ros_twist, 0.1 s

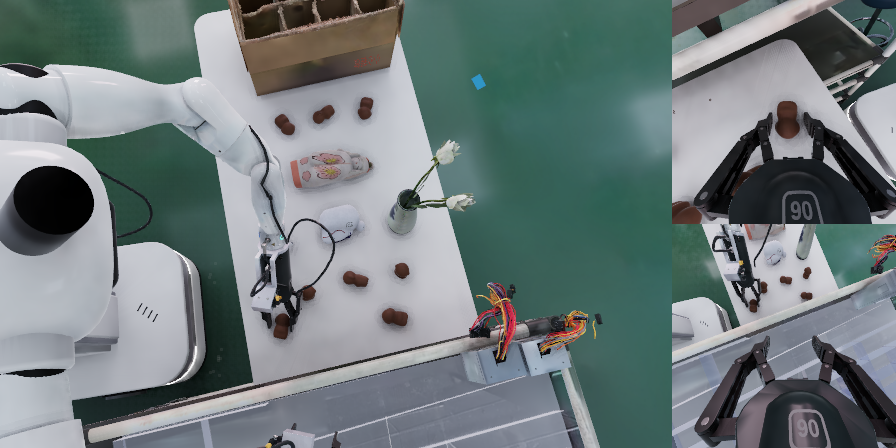R 342 -351 340, 26 45 -85, 94 -32 12, 74. L 273 -131 22, -9 -71 -70, -94 29 -17, 55. Camera 404 -215 1333, 4 24 -97, 99 -15 0

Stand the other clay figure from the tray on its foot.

right_twist: {linear: {x: 0.000, y: 0.000, z: 0.000}, angular: {x: 0.00, y: 0.00, z: 0.00}}
right_gripper: {position: 0.074}
left_twist: {linear: {x: 0.000, y: -0.005, z: -0.005}, angular: {x: 0.00, y: 0.00, z: 0.00}}
left_gripper: {position: 0.054}
